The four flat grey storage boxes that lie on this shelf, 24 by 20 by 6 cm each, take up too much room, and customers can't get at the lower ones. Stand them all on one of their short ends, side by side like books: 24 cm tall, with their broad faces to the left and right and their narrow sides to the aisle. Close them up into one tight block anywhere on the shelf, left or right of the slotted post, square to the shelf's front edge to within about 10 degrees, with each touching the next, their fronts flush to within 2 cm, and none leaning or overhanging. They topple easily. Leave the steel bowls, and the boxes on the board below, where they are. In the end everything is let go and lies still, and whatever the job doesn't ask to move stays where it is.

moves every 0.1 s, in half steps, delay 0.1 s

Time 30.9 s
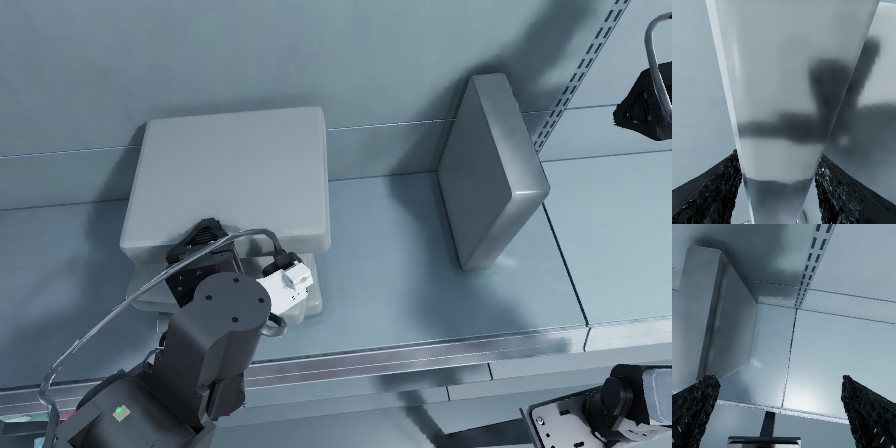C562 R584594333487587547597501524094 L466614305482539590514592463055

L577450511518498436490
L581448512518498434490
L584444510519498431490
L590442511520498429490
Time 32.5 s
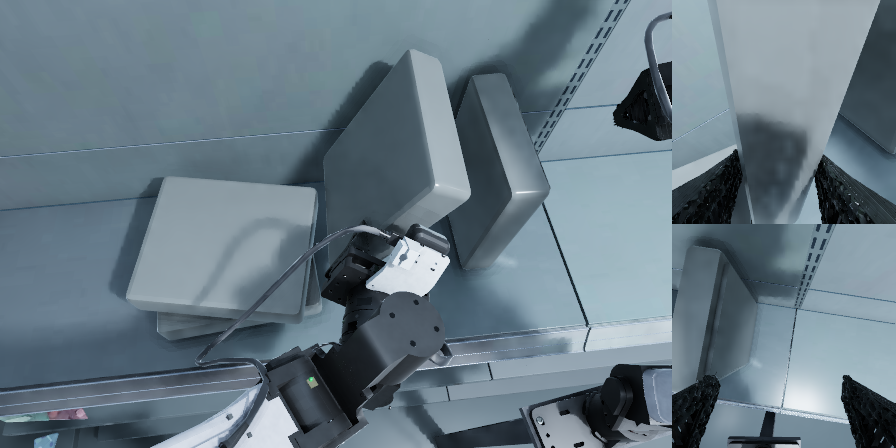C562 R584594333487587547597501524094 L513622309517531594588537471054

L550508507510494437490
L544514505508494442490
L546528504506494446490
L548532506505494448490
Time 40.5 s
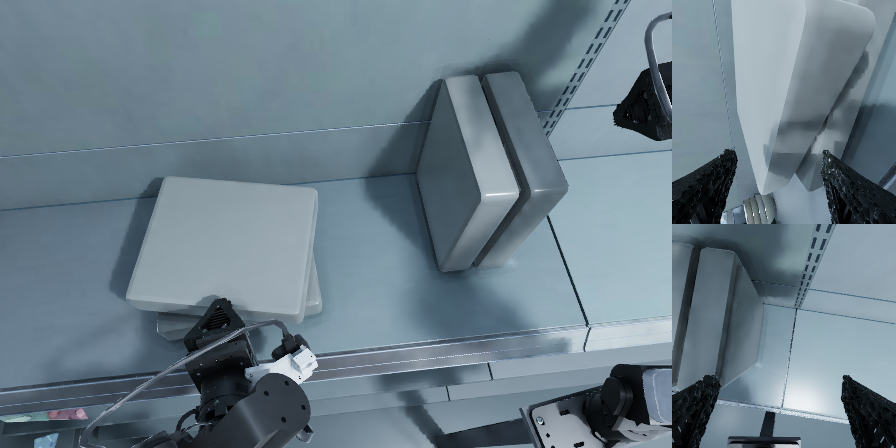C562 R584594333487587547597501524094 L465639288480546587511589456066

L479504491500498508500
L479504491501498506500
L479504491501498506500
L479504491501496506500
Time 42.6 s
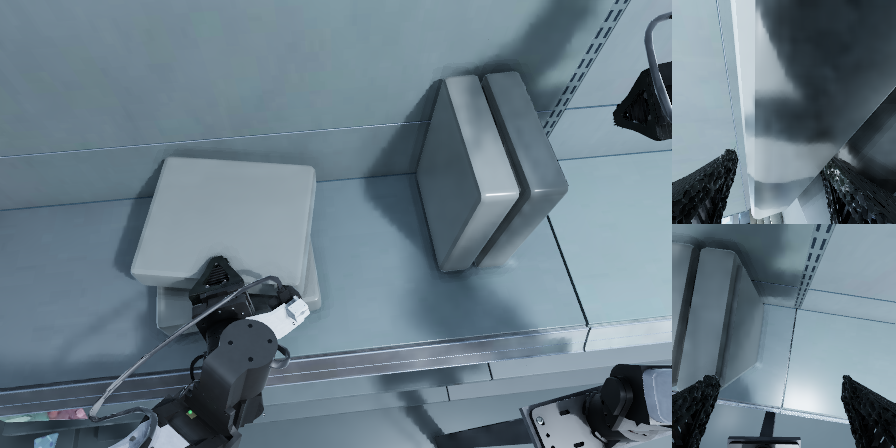C562 R584594333487587547597501524094 L461644306474533591510594469065

L492538519485508511500
L496528518484508509500
L499518516486508507500
L499520506486506507460
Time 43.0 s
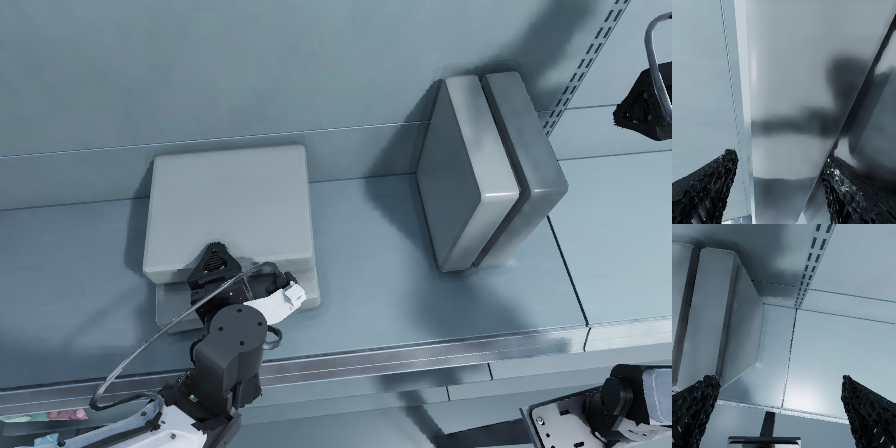C562 R584594333487587547597501524094 L460644311475531592510595471065

L499520504489506506460
L497512505491504502466
L497512505491504502466
L497512505491502502466
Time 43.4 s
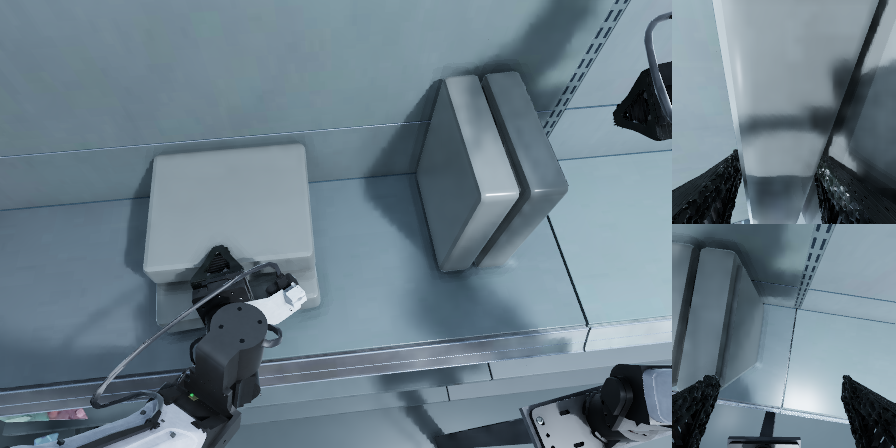C562 R584594333487587547597501524094 L460645311475532591508595469055

L499490496491502502490
L501468486491502502490
L502438474491502502490
L502414464
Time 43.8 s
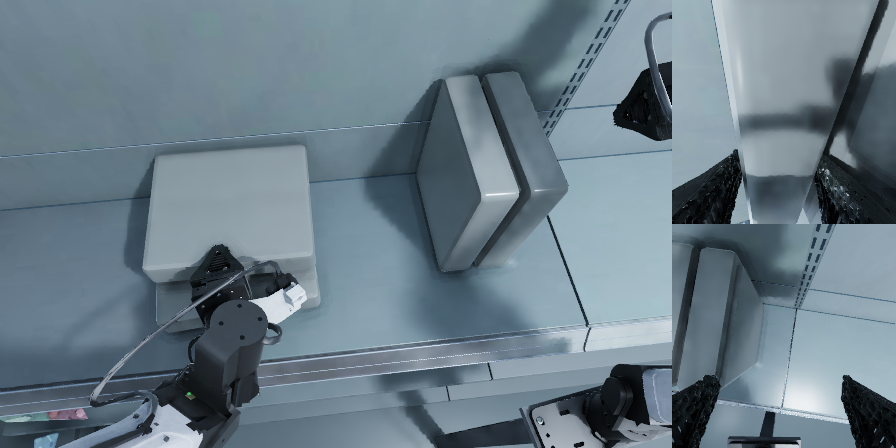C562 R584594333487587547597501524094 L459643310476536590506593465055

L504400464
L505402466
L495438474
L490470481498494502490
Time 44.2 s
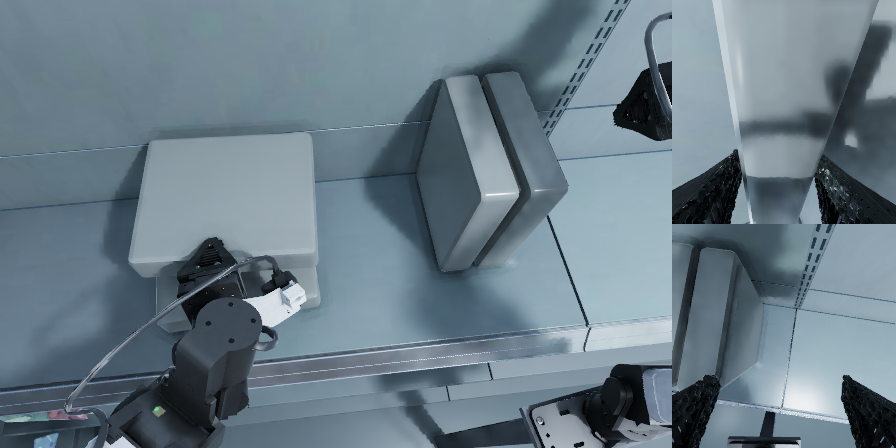C562 R584594333487587547597501524094 L462630307479535591506593465055

L486486487500494502490
L492482492504494501490
L495472495509494496490
L495470497509494496490
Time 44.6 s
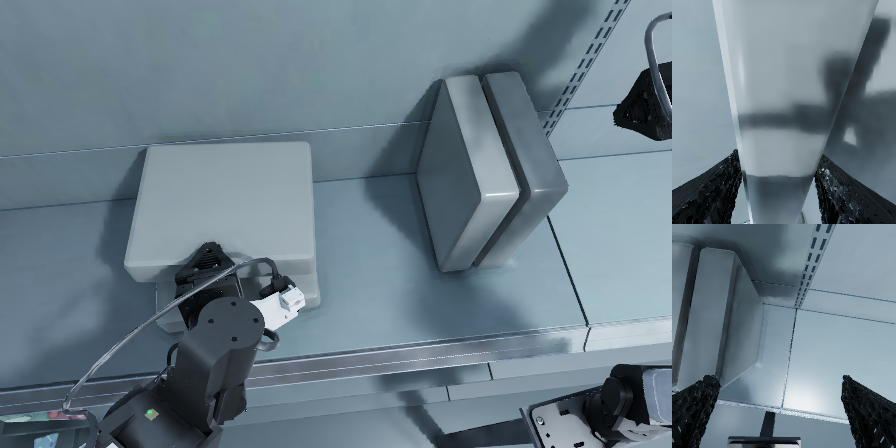C562 R584594333487587547597501524094 L461631305478539589504592461054

L495470497509494496490
L495468497511494496490
L497468497511494494490
L497466497511494494490
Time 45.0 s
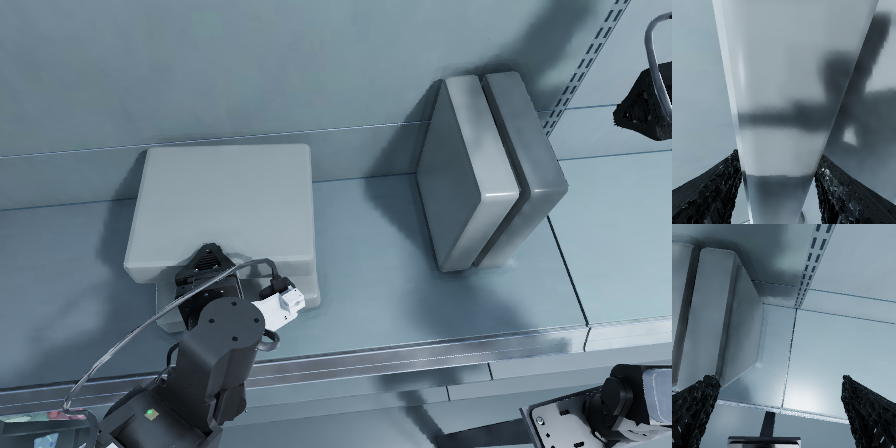C562 R584594333487587547597501524094 L461631305478540589503592460054

L497466497511494494490
L497466497511494494490
L497466497511494494490
L496466499511494494490
L496468499511494494490
L498472502510496494490
L500478502507498495490
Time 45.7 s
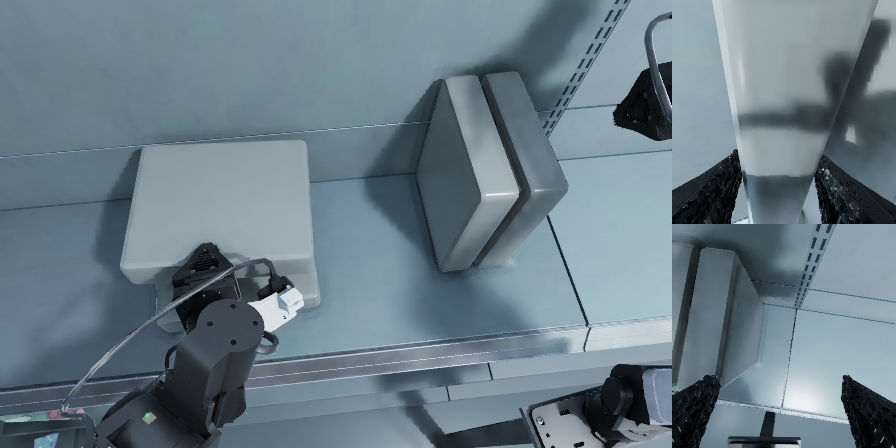C562 R584594333487587547597501524094 L460630304476538589504592462054

L502478502507498495490
L502478502507498495490
L502480502507498495490
L502480502507498495490
L502478502507498495490
L502478502507498495490
L502480502507498495490
L502480502507500495490
L512478503508500490490
L520476504510500482490
L535470508511500470490
L547466510513500460490
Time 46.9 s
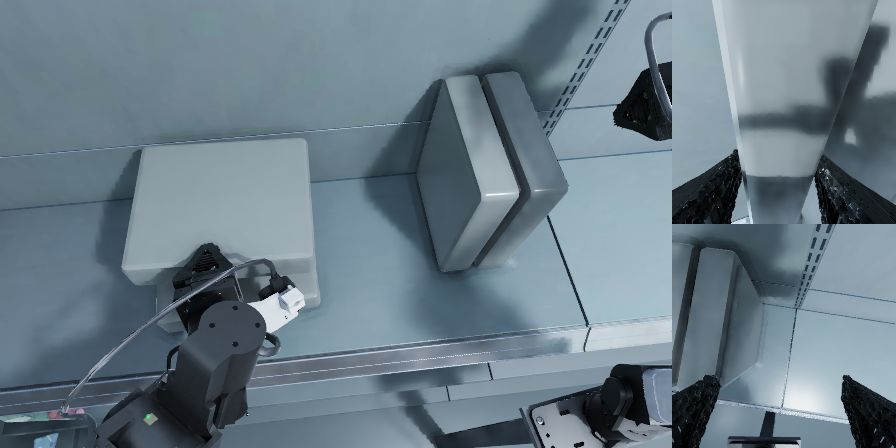C562 R584594333487587547597501524094 L461629304477538590507593463054

L557466512513500452490
L563474512511502447490
L565482510508502446490
L570482509508502444490
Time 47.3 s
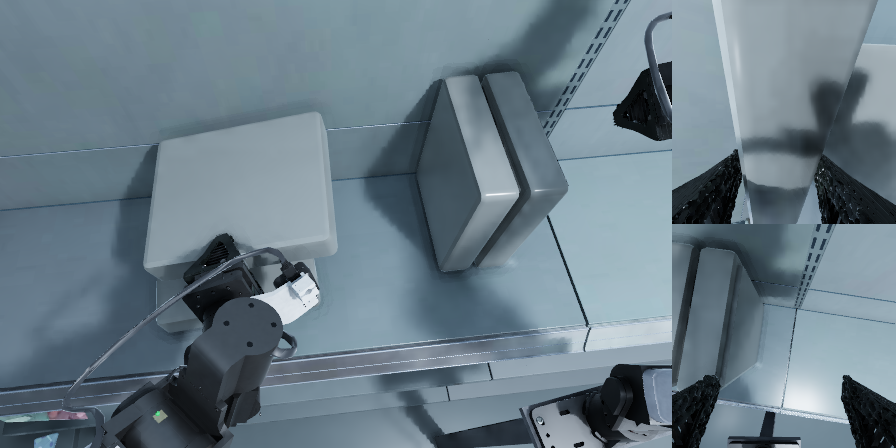C562 R584594333487587547597501524094 L468624305485536592526591469054

L571476511508502442490
L571474511509502441490
L571472511509502441490
L575470512511504439490
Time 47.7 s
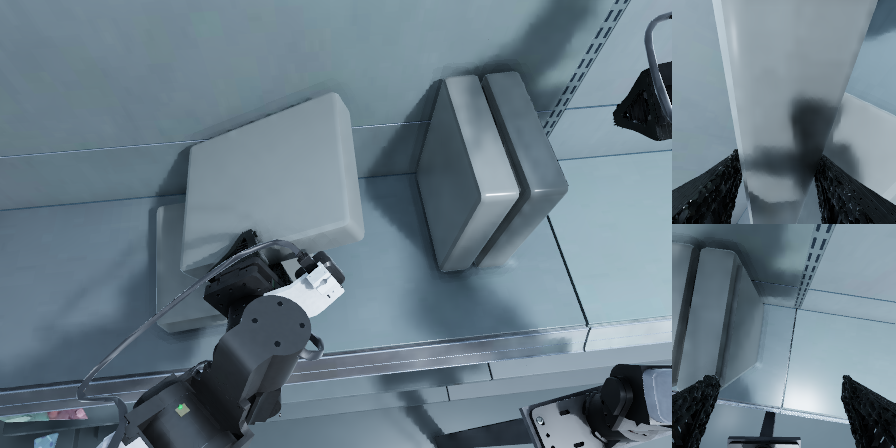C562 R584594333487587547597501524094 L477623306493536593547583471054

L577468513512504437490
L577466513512504435490
L579462513512502435490
L581462516514502434490
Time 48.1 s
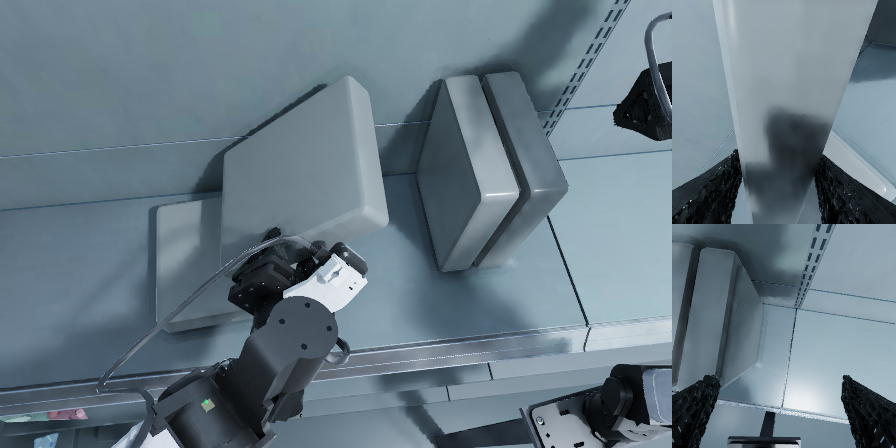C562 R584594333487587547597501524094 L485621306502535594566570473054

L581468516513502433490
L577474515512502435490
L575480512510502435490
L577484513511502433490
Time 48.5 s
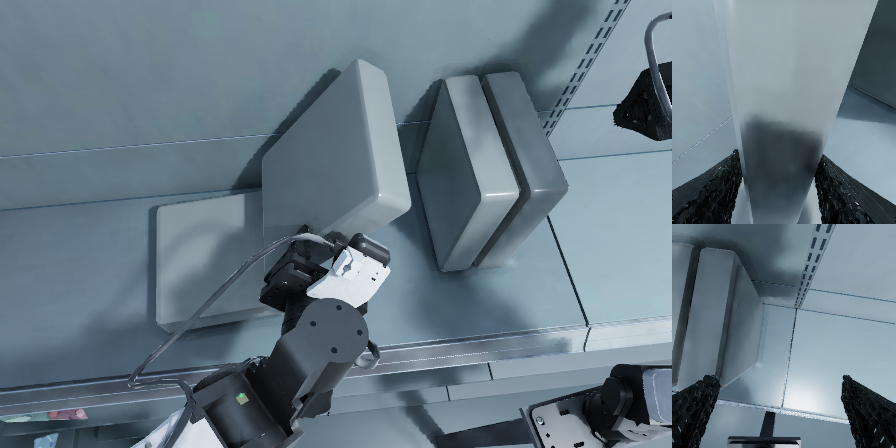C562 R584594333487587547597501524094 L495621308509531595582551475054

L577492513511502433490
L575498512511502433490
L571510511511502433490
L568518509509502430490
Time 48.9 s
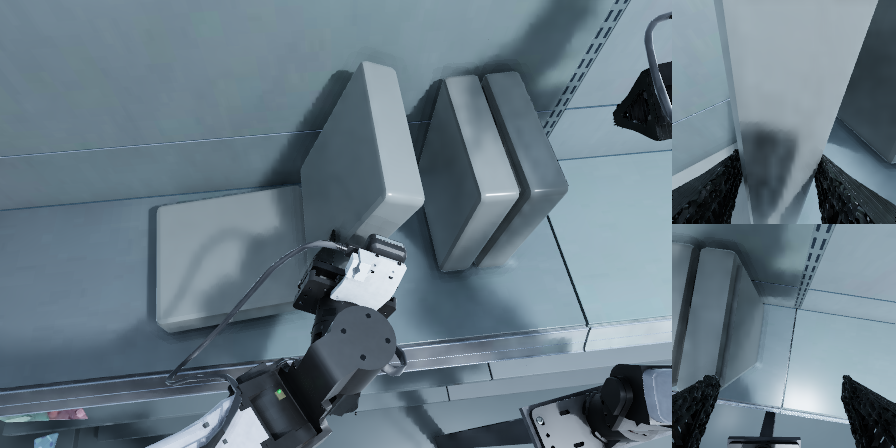C562 R584594333487587547597501524094 L504626309516527595593529476054

L569528511509502432490
L570534509508502436490
L558520508507502448490
L564494514509502461490
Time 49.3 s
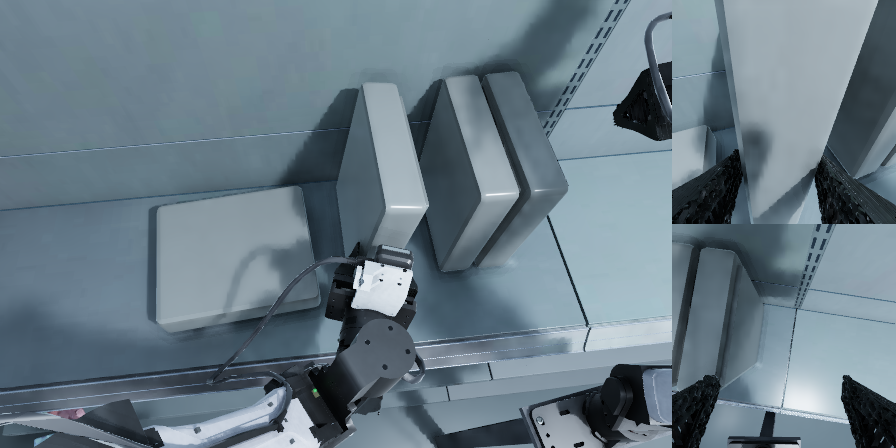C562 R584594333487587547597501524094 L513637310521523595597506477054

L571472522511500470490
L576472525511500478490
L569490521507500487490
L554504516503500495490
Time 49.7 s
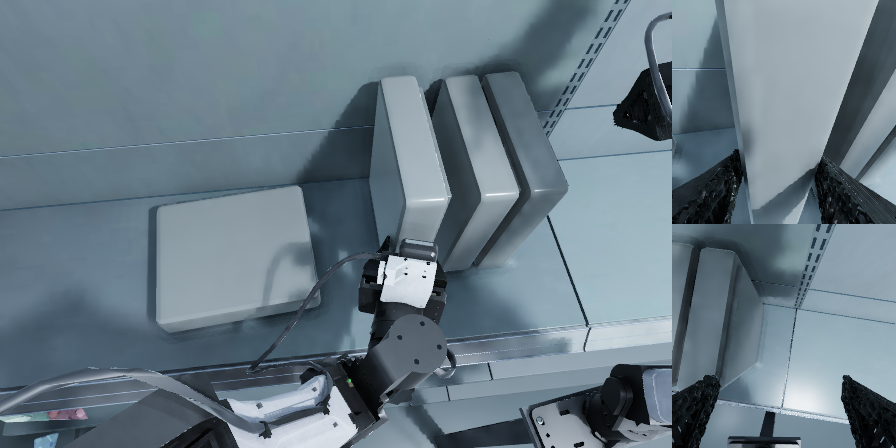C562 R584594333487587547597501524094 L525636313524516596597493477054

L548510515
L545512512
L543518507
L540524507
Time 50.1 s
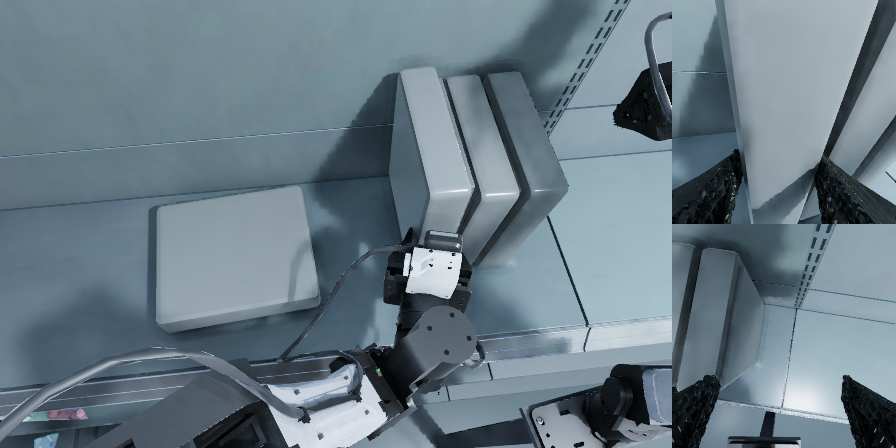C562 R584594333487587547597501524094 L530635316523514596597491478054

L540528507497504503490
L533530509497506503490
L525532509497508503490
L516532510499508504490
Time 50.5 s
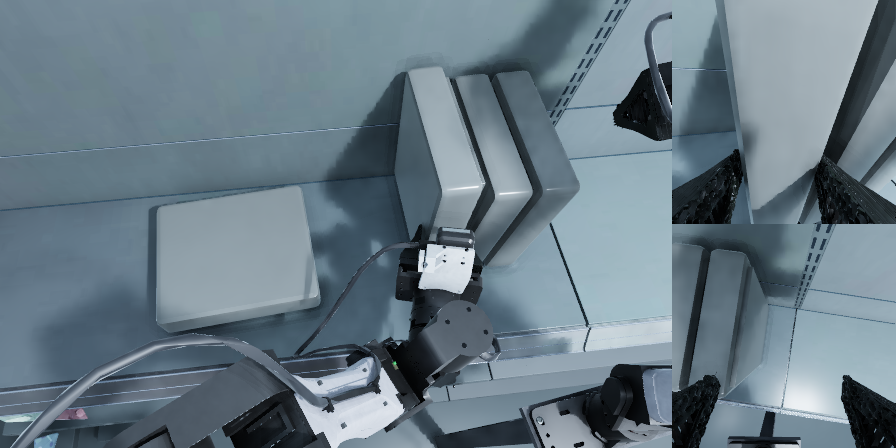C562 R584594333487587547597501524094 L534637318521514597598491480054

L514530511500508502490
L512526509500506500490
L510520508500506498490
L508520508502506498490
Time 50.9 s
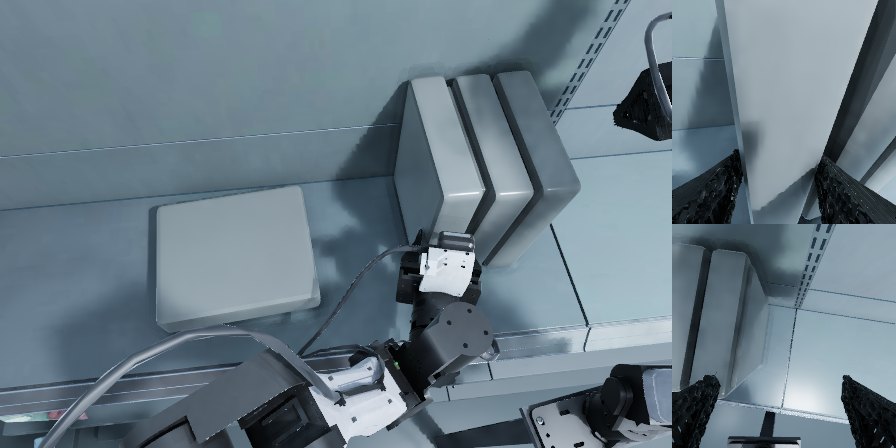C562 R584594333487587547597501524094 L534641318521516596598493480054

L507520508500506498490
L507518506500506498490
L507518506500506500490
L507518506500506500490
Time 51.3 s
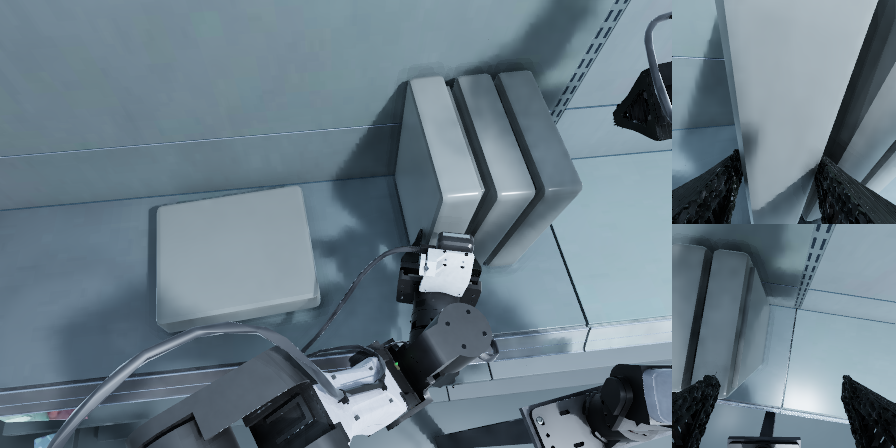C562 R584594333487587547597501524094 L534641318521515597598492480054

L507518506500506500490
L507518506500506502490
L505518505500506502490
L505516503500506502490
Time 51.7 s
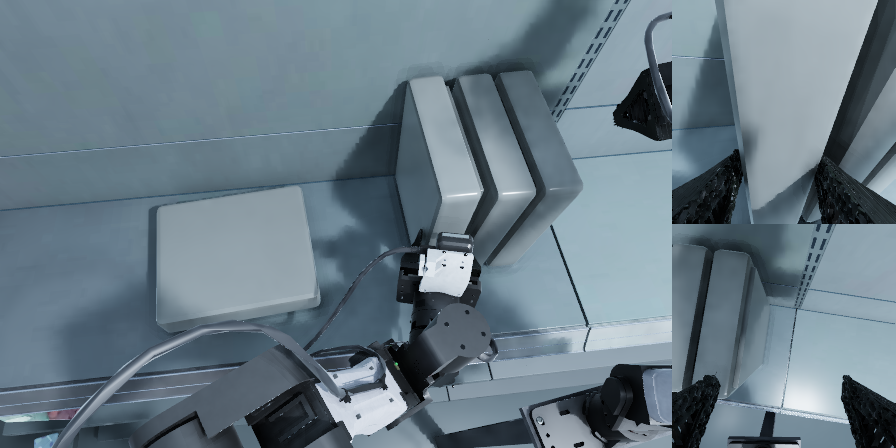C562 R584594333487587547597501524094 L534642318521514597598491480054

L505516503498506502490
L505516503498506502490
L505516503498506502490
L505516503499506504490
L505516503497506503490
L505516503498506502490
L505508503499504504490
L504500501499500504490
L502500500499500504514
L500500500499500504511
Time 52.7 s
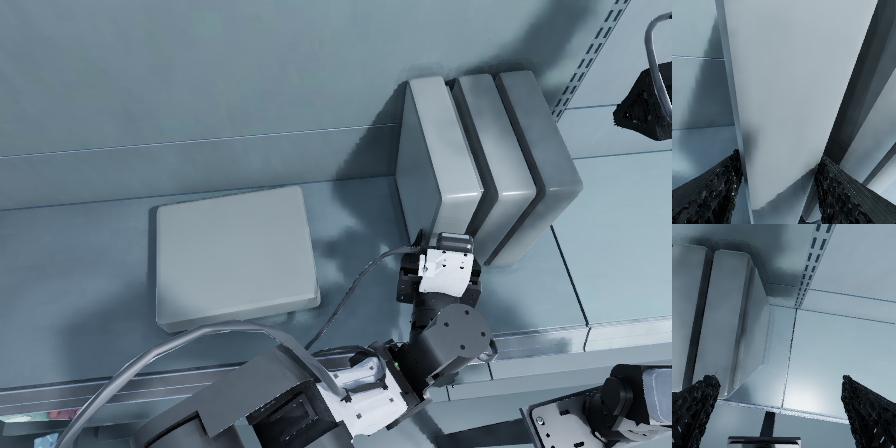C562 R584594333487587547597501524094 L534642318521514597598491480055

L497494485499500504512
L495490468
L488480444499500506506
L481468420499500506505
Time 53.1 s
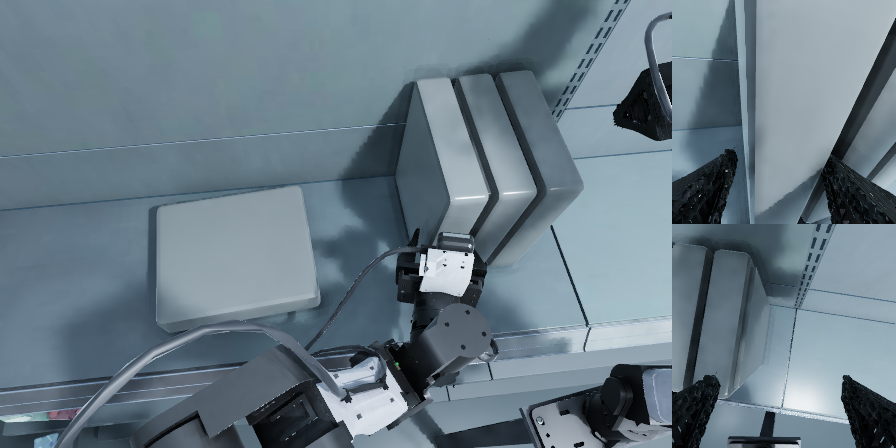C562 R584594333487587547597501524094 L535641317521514597598491480067

L478464424
L456472431498498518500
L429492440495496534500
L424510447493496541500
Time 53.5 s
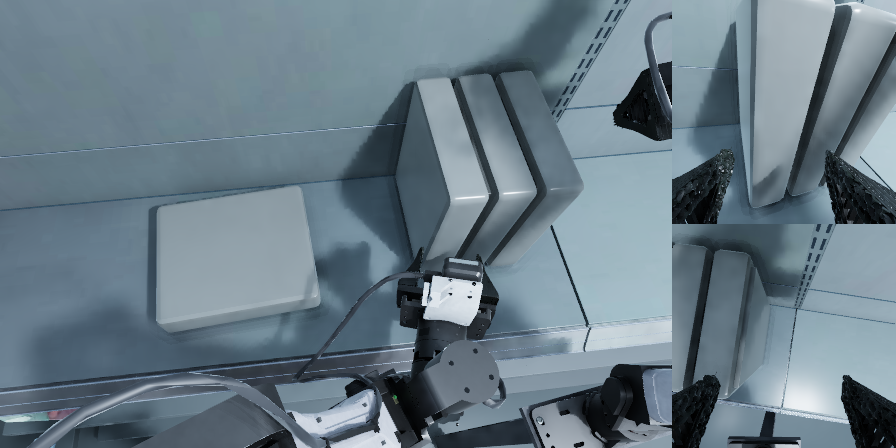C562 R584594333487587547597501524094 L532635306524513596597492477071

L422518456493498552500
L420526462491500559500
L407538465489502569500
L401540468490502574500
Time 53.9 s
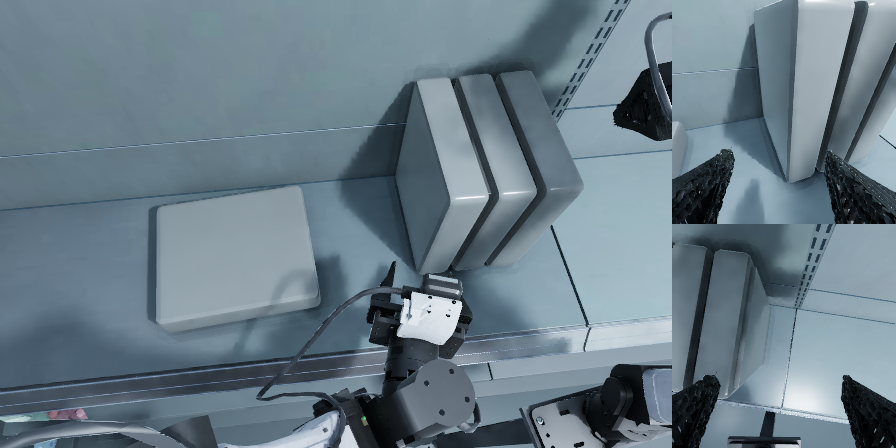C562 R584594333487587547597501524094 L524634301522519596597506477071

L398542472490502576500
L396546477490502576500
L394548481490502576500
L394548479488502575500
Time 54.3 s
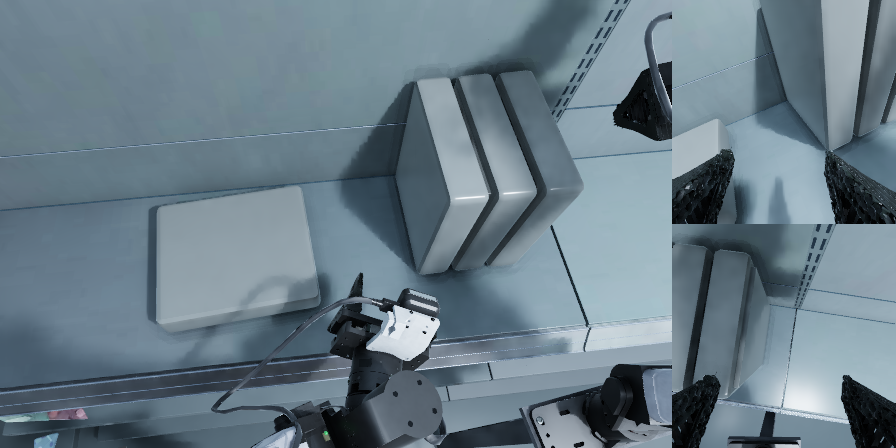C562 R584594333487587547597501524094 L512637298517526595592531475071

L394546477488504575495
L394546477488506575495
L393548477485506577500
L393550475485506577500
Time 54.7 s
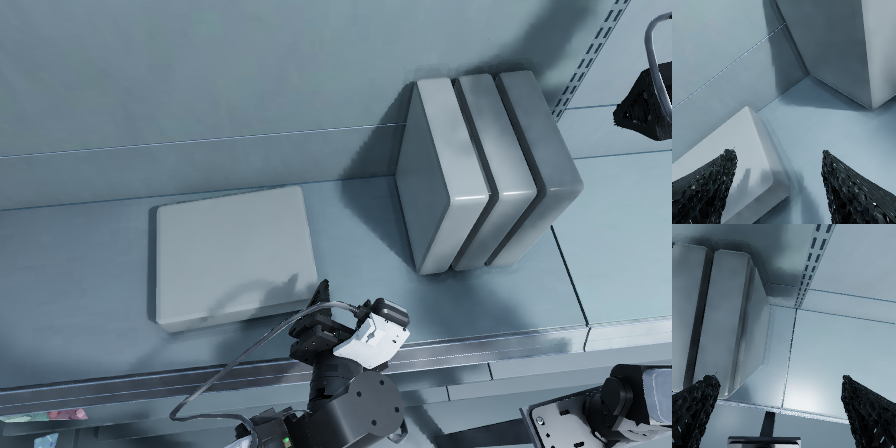C562 R584594333487587547597501524094 L499640296509533594580554473066

L395548473483506576500
L396548471483506576500
L396548471481506576500
L394548469481506576500
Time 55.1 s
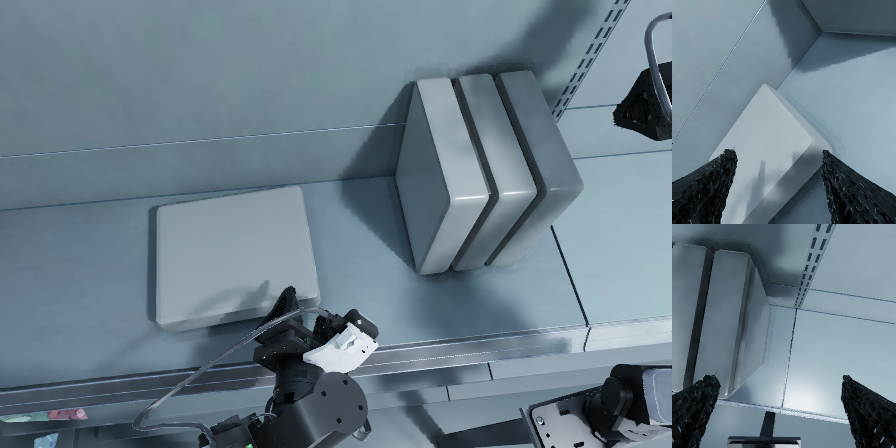C562 R584594333487587547597501524094 L486643294499538592559575469066

L394548469482506574500
L400546470481506569500
L420540474483504558500
L431536477485504552500
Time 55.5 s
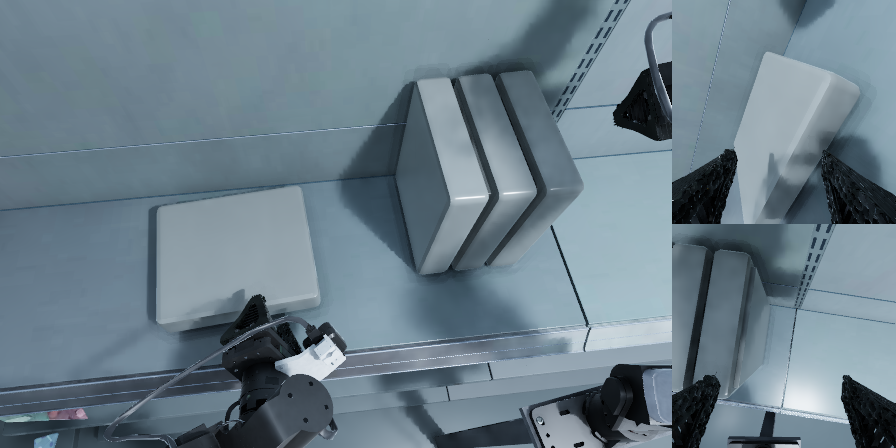C562 R584594333487587547597501524094 L475647293491541591540585465066

L437534478483504548500
L435534480484502544500
L441530479485502540500
L451530479486502534500
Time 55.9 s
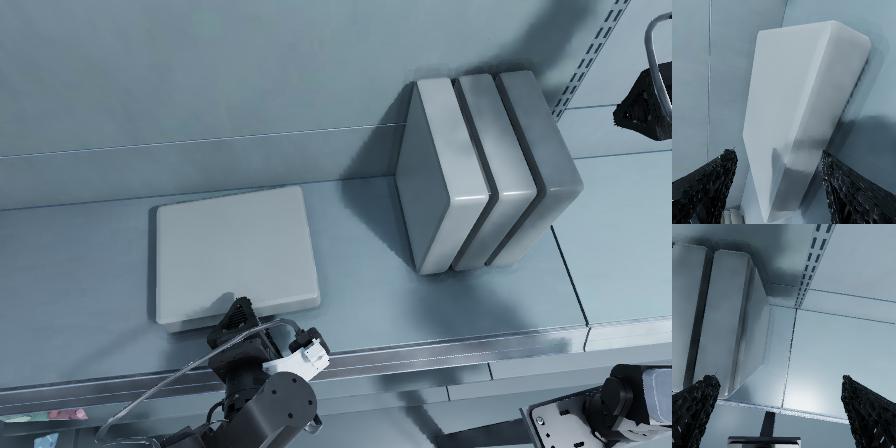C562 R584594333487587547597501524094 L470648292486542590526589462066

L455532480487502532500
L455530482487500530500
L454530484488500528500
L458528485488500526500
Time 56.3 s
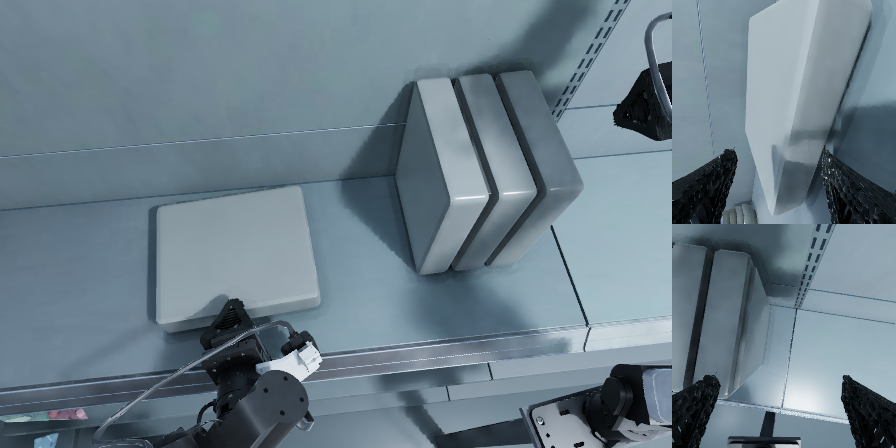C562 R584594333487587547597501524094 L466650292482543588517590460066

L462528486489500522500
L470524485490500518500
L477522485493502515500
L479522483493502515500
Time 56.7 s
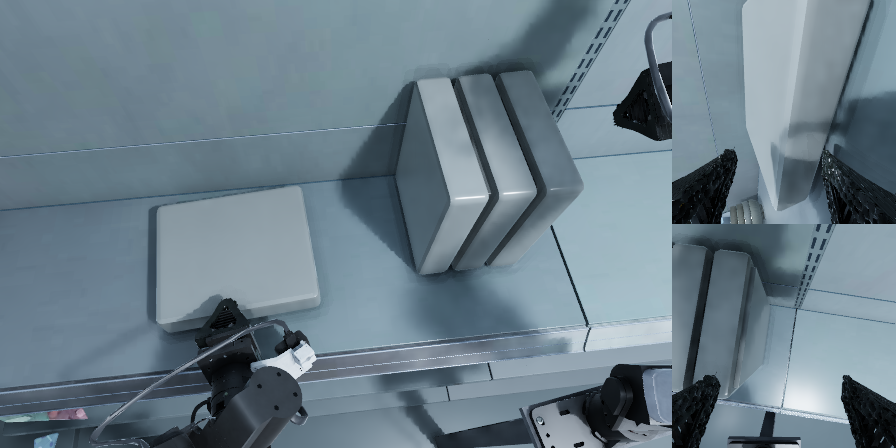C562 R584594333487587547597501524094 L464650292479543588514590459066

L479522483491502512500
L479522483491500512500
L479522483491500512500
L479522483491500512500
L479522483491500512500
L476522507495500513500
L475522531497500514500
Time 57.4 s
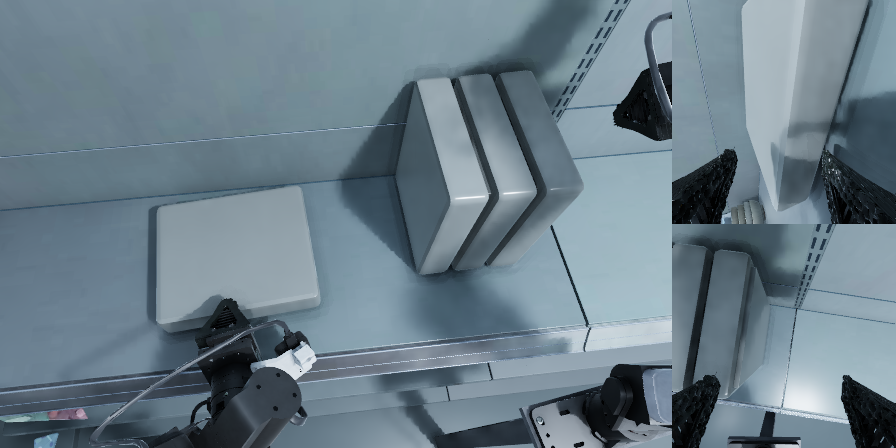C562 R584594333487587547597501524094 L464651292479543588513590459066

L478530534497500512500
L492530527501504506500
L504530519503506503500
L499534514504506501500
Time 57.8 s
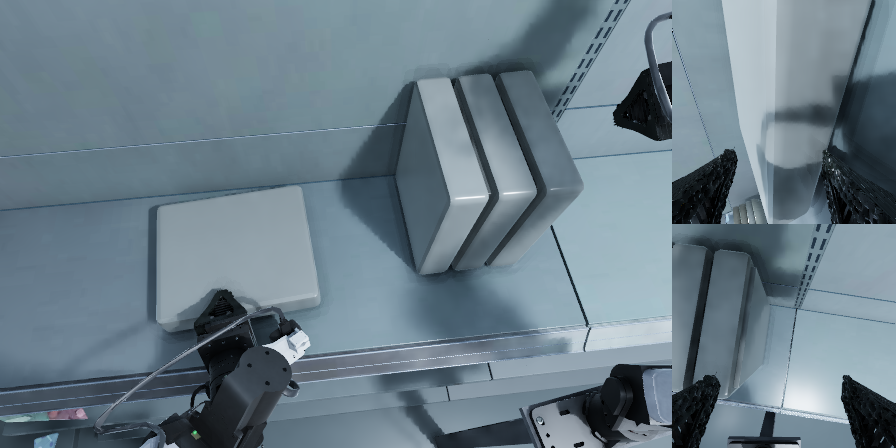C562 R584594333487587547597501524094 L461656297475544586509590457066

L492538517502504502500
L489538520500504502500
L488536518494506507500
L491536512490508508500
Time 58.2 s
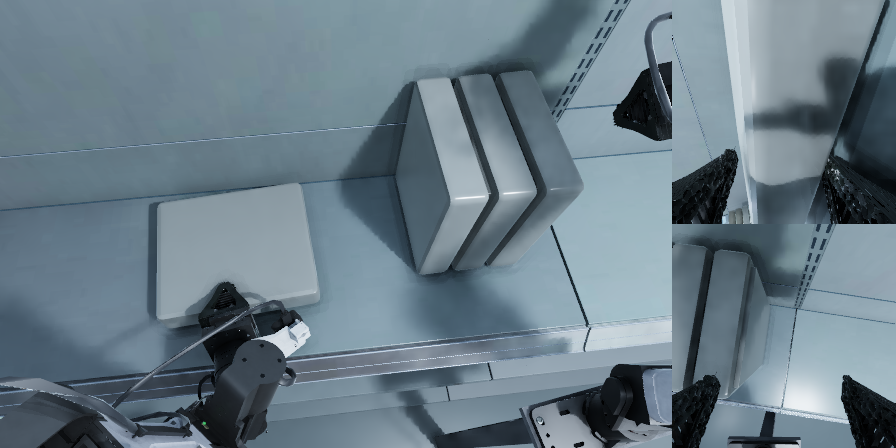C562 R584594333487587547597501524094 L460659302475539589512592463065

L495534515486510509500
L494536519483508511500
L495538521483508511500
L496538520483508511500
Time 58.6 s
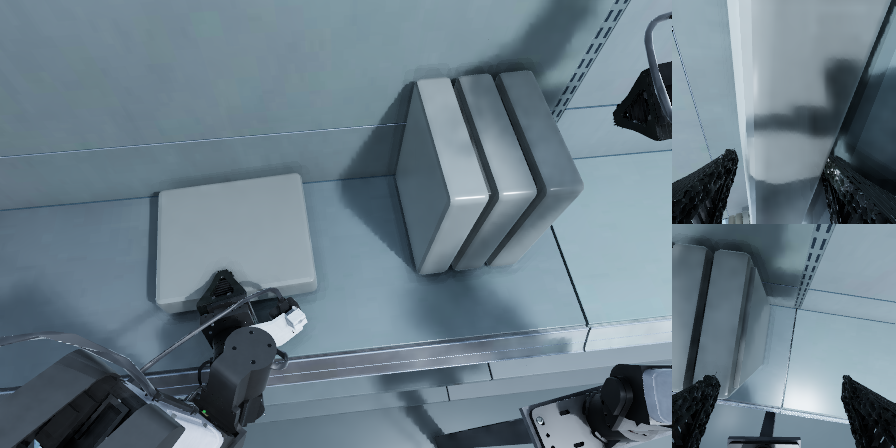C562 R584594333487587547597501524094 L459658307475537590512593465065

L496528518486508509500
L498518518488508508500
L498518510488506508460
L501518504489506506460
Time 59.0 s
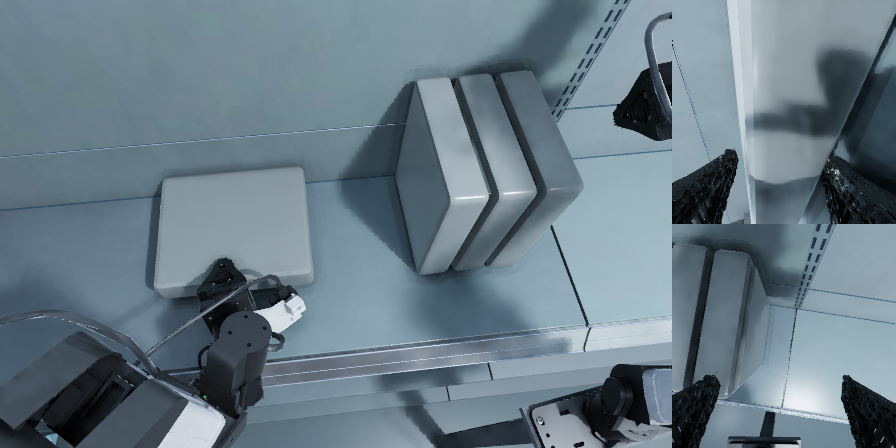C562 R584594333487587547597501524094 L459659311476537590510593464061

L501512504493504505464
L499512504493502505464
L499512504493502505464
L501490496493502505490
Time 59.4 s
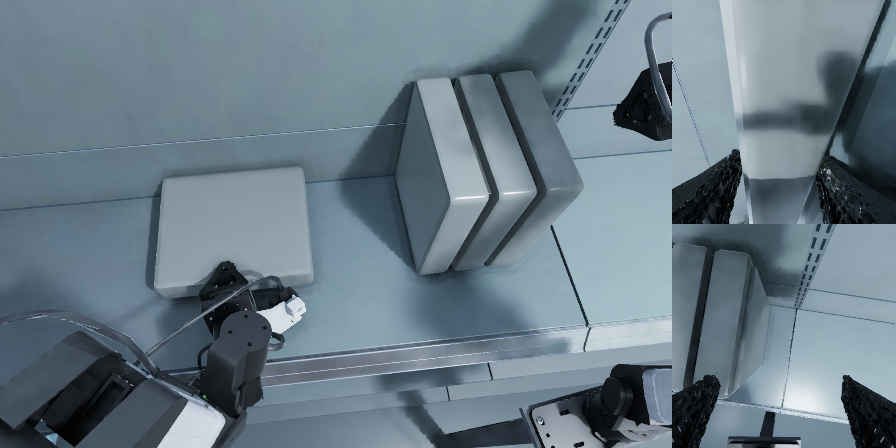C562 R584594333487587547597501524094 L459659311476538589510593463056

L501468486493502505490
L502438474493502505490
L504414464
L504412462
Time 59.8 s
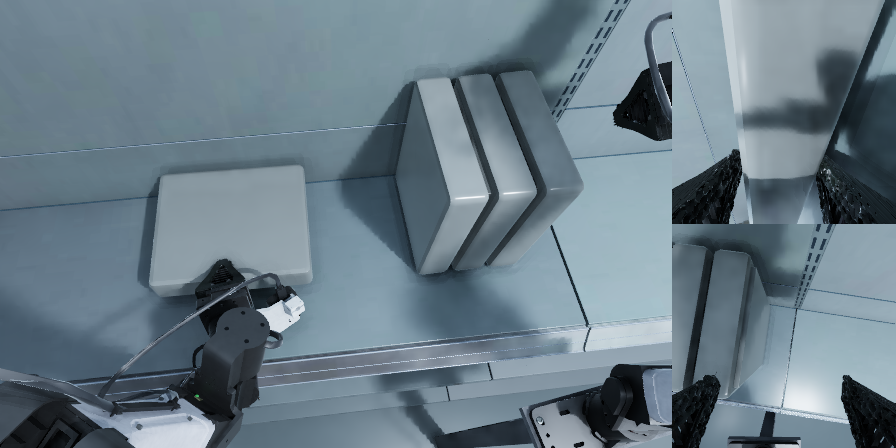C562 R584594333487587547597501524094 L459653309477539589509592462056

L500424461493498503490
L493460474490494506490
L489484483492494507490
L490498490494494507490
